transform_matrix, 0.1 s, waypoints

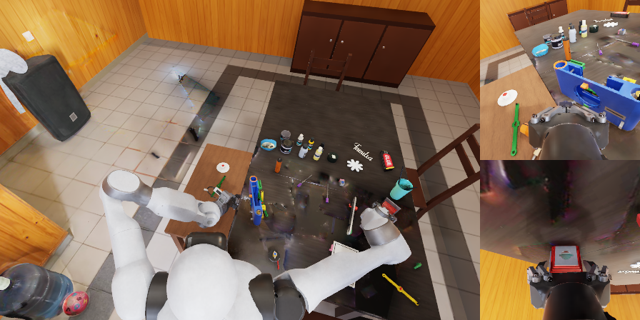R 471 -864 43, 48 -66 -58, 81 59 0, 80. L 514 -81 95, 65 -45 -60, -66 -73 -16, 0. Camera -119 -62 1162, 63 -1 -77, 1 -100 2
right matrix: -0.342 0.810 0.476 0.471 0.467 0.586 -0.662 -0.864 -0.815 -0.003 -0.579 0.043; gripper: 0.080
left matrix: 0.371 -0.659 0.655 0.514 -0.504 -0.735 -0.454 -0.081 0.780 -0.162 -0.604 0.095; gripper: 0.000

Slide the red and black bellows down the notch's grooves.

right matrix: -0.337 0.816 0.470 0.473 0.470 0.579 -0.666 -0.866 -0.816 -0.004 -0.579 0.041
left matrix: 0.373 -0.654 0.658 0.514 -0.499 -0.739 -0.452 -0.081 0.782 -0.160 -0.602 0.095
